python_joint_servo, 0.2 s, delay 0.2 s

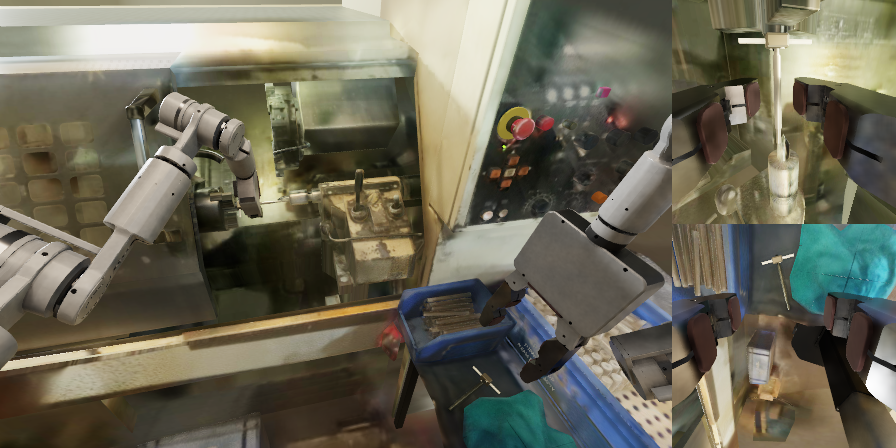R joints 161 -75 59 108 82 -139 -31, 411 -336 236, 5 11 -99, -95 -29 -8, 101. L joints 1 92 124 35 -16 -82 59, 897 252 243, 65 14 -75, 74 13 66, 48. Torso joints 314. Base. Camera 58 1 797, 80 0 -60, 0 -100 0
right.servo_j([2.815, -1.308, 1.031, 1.889, 1.429, -2.428, -0.545])
right.gripper.move(0.101)
left.servo_j([0.021, 1.607, 2.160, 0.606, -0.272, -1.424, 1.026])
left.gripper.move(0.048)
torso.move(0.314)
base.move(0.000, 0.000, 0.000)

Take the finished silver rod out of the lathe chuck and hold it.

left.servo_j([0.020, 1.611, 2.161, 0.581, -0.272, -1.400, 1.028])
left.gripper.move(0.042)
